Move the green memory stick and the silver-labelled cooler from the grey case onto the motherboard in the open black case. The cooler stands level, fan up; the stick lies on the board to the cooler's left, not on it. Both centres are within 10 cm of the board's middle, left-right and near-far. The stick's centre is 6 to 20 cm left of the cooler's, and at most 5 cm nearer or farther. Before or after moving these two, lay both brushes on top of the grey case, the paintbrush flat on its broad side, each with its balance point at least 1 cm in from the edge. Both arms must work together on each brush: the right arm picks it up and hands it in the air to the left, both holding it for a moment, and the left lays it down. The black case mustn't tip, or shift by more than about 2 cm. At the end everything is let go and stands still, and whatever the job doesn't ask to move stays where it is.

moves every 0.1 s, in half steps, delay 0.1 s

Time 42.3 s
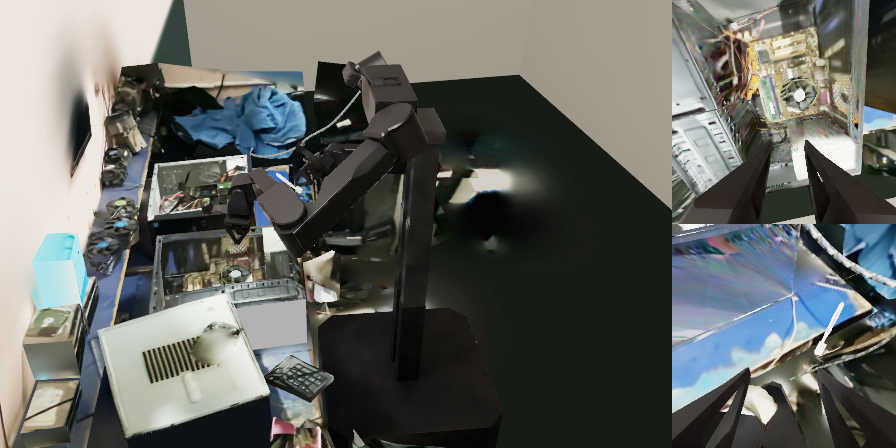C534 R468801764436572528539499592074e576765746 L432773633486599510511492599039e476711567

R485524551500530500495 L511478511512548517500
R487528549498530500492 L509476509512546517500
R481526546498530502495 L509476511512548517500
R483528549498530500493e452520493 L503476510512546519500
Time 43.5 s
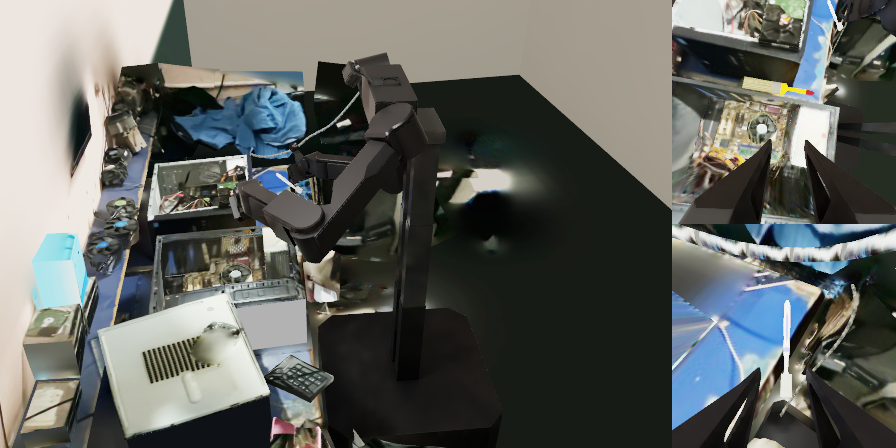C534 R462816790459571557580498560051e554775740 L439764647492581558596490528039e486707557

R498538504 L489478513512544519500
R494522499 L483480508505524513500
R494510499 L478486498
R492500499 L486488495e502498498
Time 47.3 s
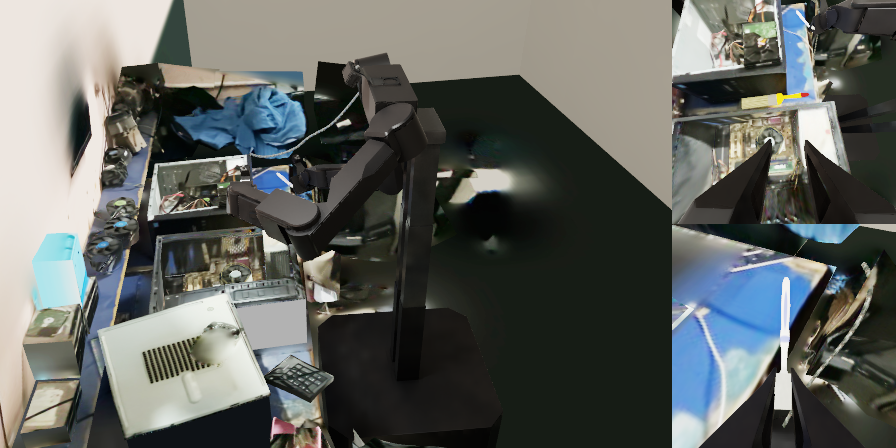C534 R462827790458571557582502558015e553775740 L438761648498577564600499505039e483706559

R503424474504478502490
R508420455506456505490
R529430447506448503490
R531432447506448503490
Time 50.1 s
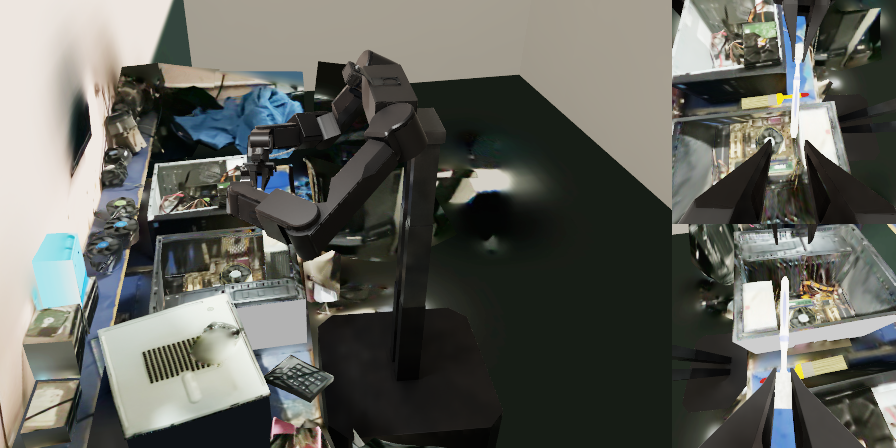C534 R438770684501572430400500499015e487750777 L438761648498577564600499505039e483706559

R502504456
R511500475
R505498494
R504498496
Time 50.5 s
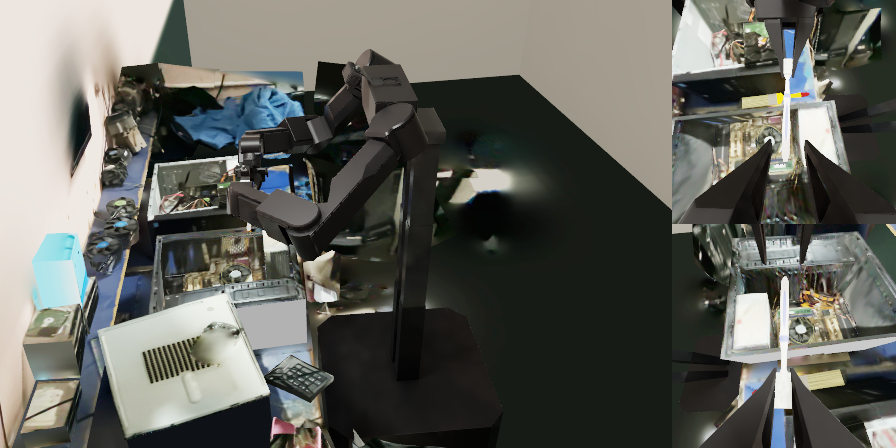C534 R436771677504572430400501495015e479750769 L438761648497577564600499505039e484706559

R504496496
R505496494
R505496494
R502496498
R502496498
R502496498
hold
R502496498
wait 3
L498520516
L495540532502502498500
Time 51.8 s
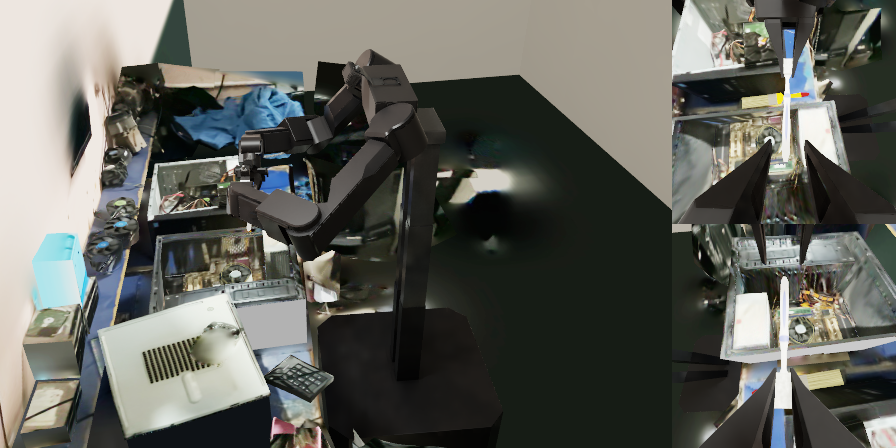C534 R436771677504572430400500495015e479750769 L437761648497577564600500505039e483707559

L498552538
L503558530
L505546515
L505534511
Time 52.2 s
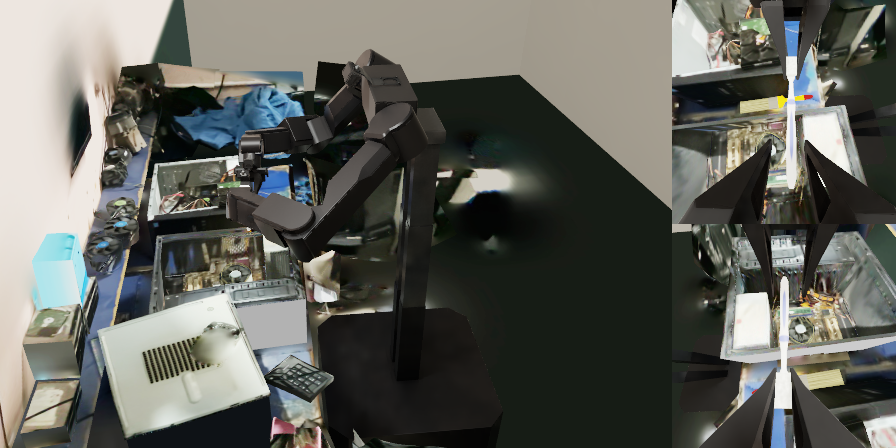C534 R436771677504572430400500495015e479750769 L436769653497576565600500504039e480711564

L505520507
L508514505
L506510503
L506508503
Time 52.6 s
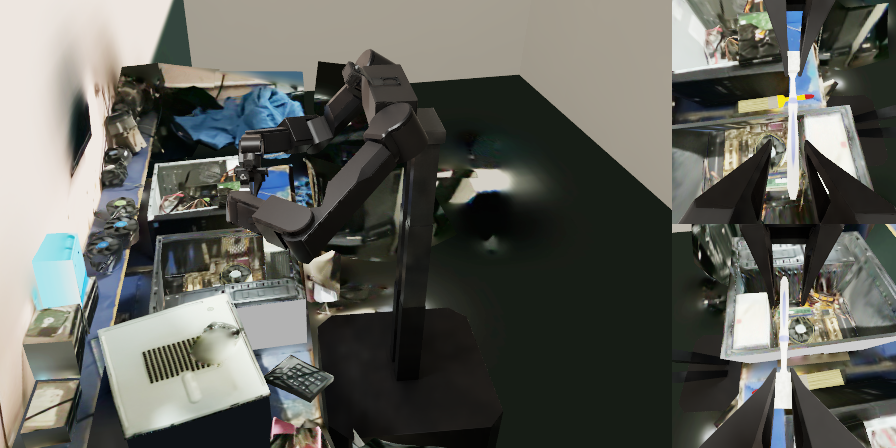C534 R436771677504572430400500495015e479750769 L436771654497576565600500504039e480713565

L506508505
L508508505
L506506503
L504502500
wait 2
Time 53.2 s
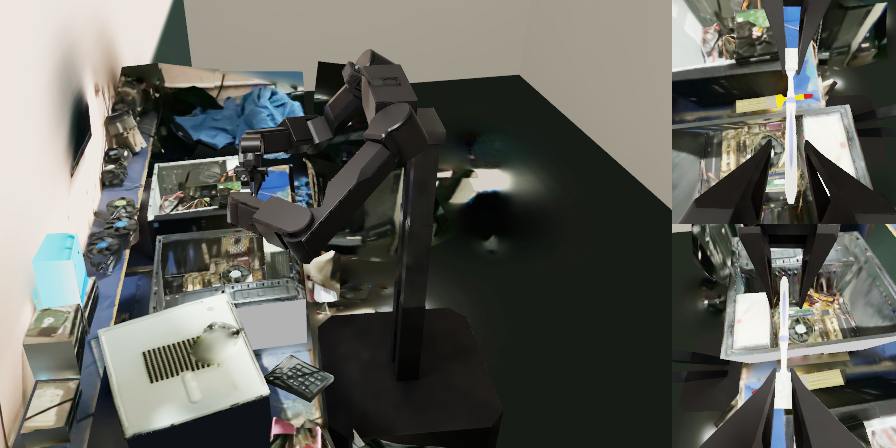C534 R436771677504572430400500495015e479750769 L436772654498576564600499504039e480714565

L500500502500500500461
L500500500500500500461
L502498500500500500476
L500498500500500500488
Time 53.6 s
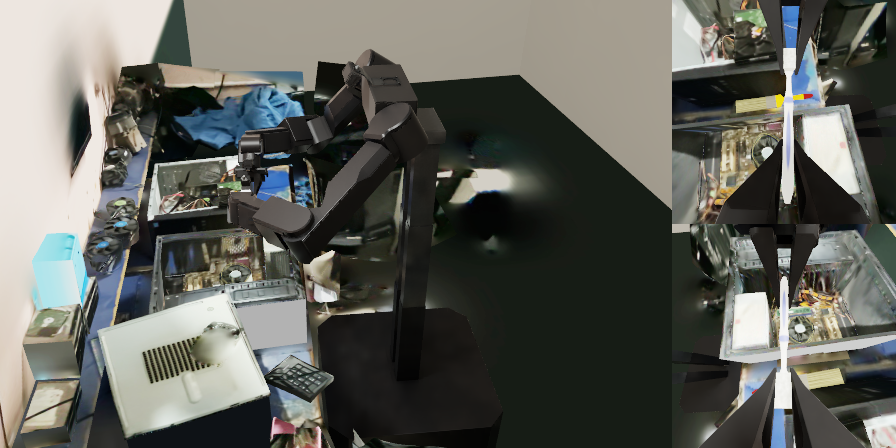C534 R436771677503572431400501496015e479750769 L436772654498576564600499504012e480714565

L500498500500500500489
L500498500500500500489
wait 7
R500498500500500500531
R500498500500500500531
R498500500502500498525
R498500500502500498506
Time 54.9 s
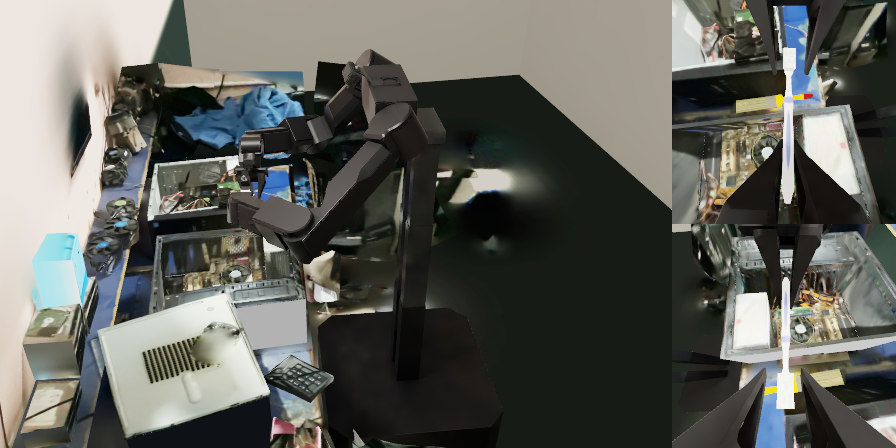C534 R436771677504572430400500495041e479750769 L436772655498576564600499504012e480714565

hold
R496496500
R496496500
R495474526 L501496472
R495450552 L502496444
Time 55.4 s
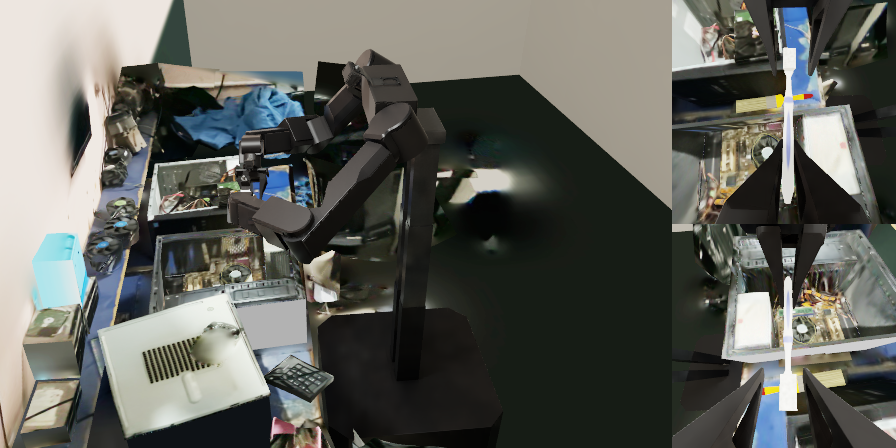C534 R437770677506571430400502494043e480749770 L437772655499576565600499503012e481713564

R496464560504518504500 L489490406498484502490
R507488551503534506500 L478482383498470502490
R540518520498542502500 L478466375500458502490
R560548504498546498500 L478458375500452502490
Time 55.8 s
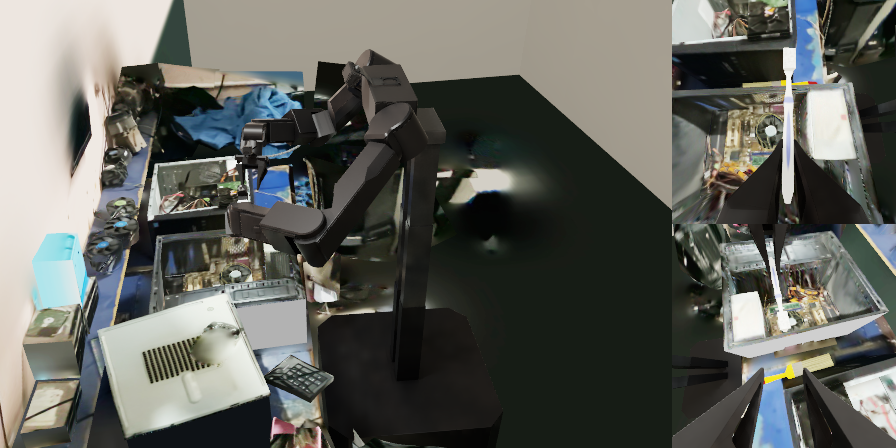C534 R435765686491573432401499512043e486749777 L435771637491577563599499516012e489709556

R561548496498546498506 L493462373500452502490
R554536487494546499506 L495466373502452502490e598474447
R547534489492546499506 L505478372502452500490e597478455
R545544496494548497500 L507484372504450500490
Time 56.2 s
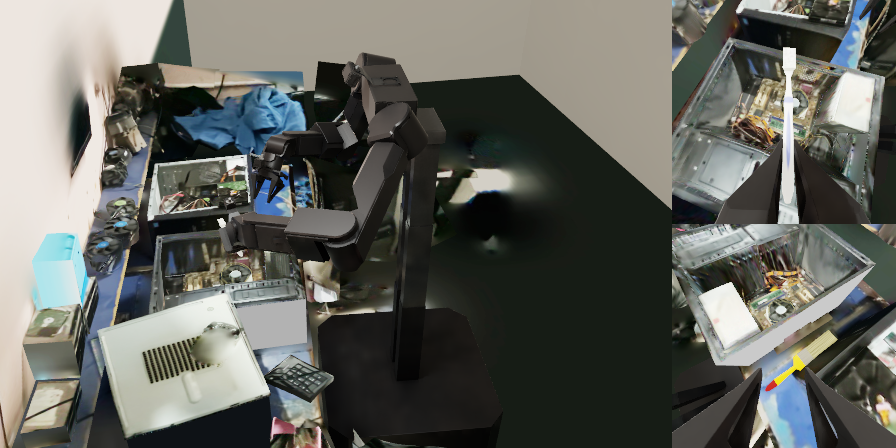C534 R443776686467573440412498547049e506761774 L431766611468577556587500550012e506703545

R540560502496550496500 L511488368502450500490
R538572502494550495500 L511490366500450500490
R529586509496550496500 L511490370500452500490
R523598516499550494500 L511492368502452500490
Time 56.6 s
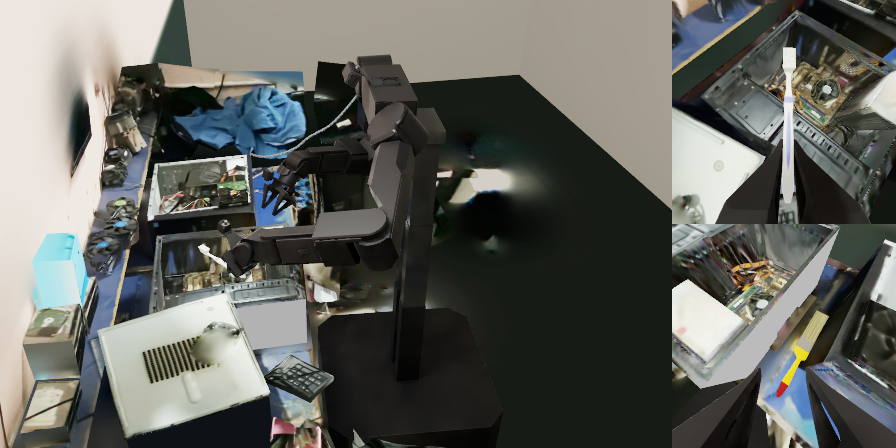C534 R447787687445570455434497575050e527771763 L432765585451576542563499577012e522697539

R516608524499552490500 L508492362502450500490
R518614526499554490500 L508496354500448498490
R520612520499546490500 L507494350498446500490
R524612516499538488500 L507494352498446500490
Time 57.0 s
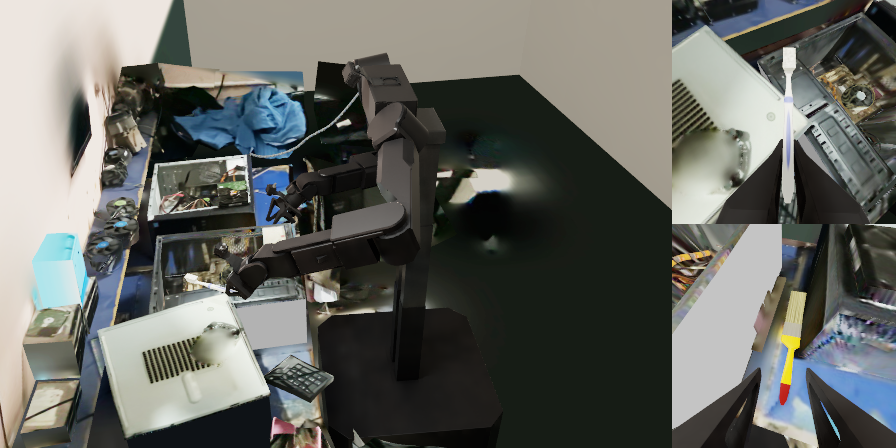C534 R447803690432569476466499594050e541775749 L434765560440576525533496594012e530692537

R518602518503522490500 L508494354500448500490e526494499
R519596512503508490500 L509492350500448500490e520500498
R519566512505502492500 L507506368500456500490
R515534512503502492500e499496508 L503514386498466502490
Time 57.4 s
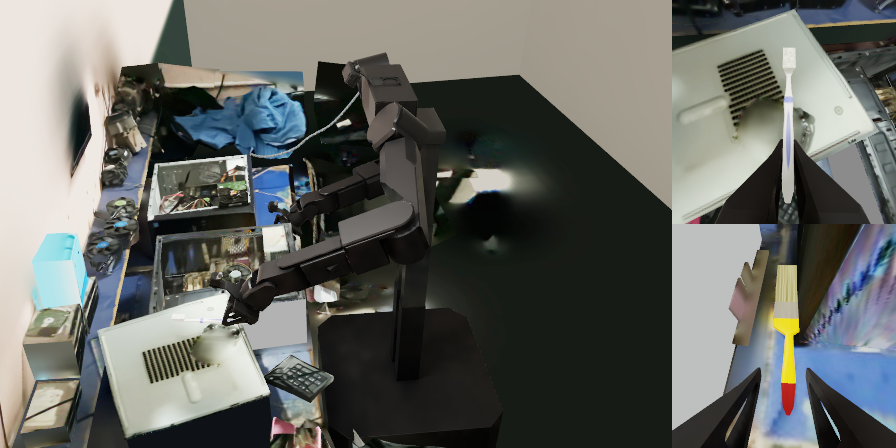C534 R448819691431570485478500598050e546777742 L435766534435576503500495600012e534692537

R509510507e499496510 L498530419500480500490
R505504507 L495544445500492500490
R505504507 L493542469
R505504509 L501536472
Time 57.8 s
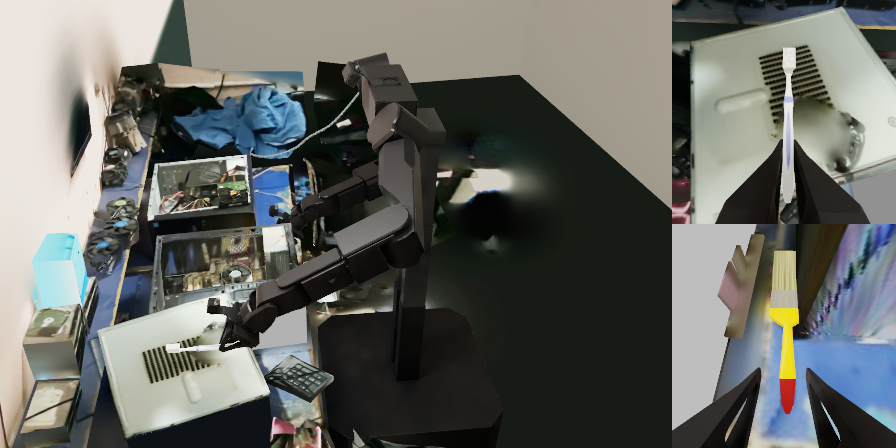C534 R449821692432572485479500598050e545777742 L435771520435576496489495599012e532695537

R503502506 L504522478
R502500504 L503520488
L504514496500500498526
L504508498500500498526
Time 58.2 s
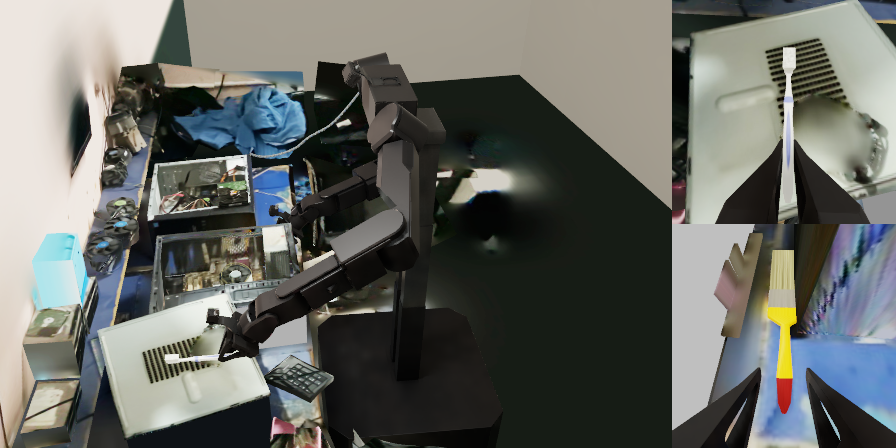C534 R449822693432572486479500598050e545776742 L434775518434575495487496599014e529698538

L504504496498500498521
L504504496
L504504496
L504502496
